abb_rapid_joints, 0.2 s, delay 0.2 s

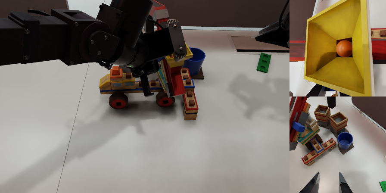R joints -7 89 84 -51 -43 -47, 391 -230 231, 45 64 -62, 81 -58 -2, 26. L joints -40 93 71 -17 -7 49, 370 16 177, 64 -41 -65, -76 -23 -60, 16. Camera -74 40 533, 68 -2 -74, 0 -100 2
T_ROB_R: MoveAbsJ [-6.6,89.3,83.5,-50.5,-43.3,-47.4], vmax, fine, tool0;
T_ROB_R: g_MoveTo 26.4;
T_ROB_L: MoveAbsJ [-40.4,92.6,70.7,-16.9,-7.5,49.1], vmax, fine, tool0;
T_ROB_L: g_MoveTo 15.9;

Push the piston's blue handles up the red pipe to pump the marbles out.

T_ROB_R: g_MoveTo 26.9;
T_ROB_L: MoveAbsJ [-40.0,92.0,67.9,-16.0,-3.0,52.3], vmax, fine, tool0;
T_ROB_L: g_MoveTo 0.0;
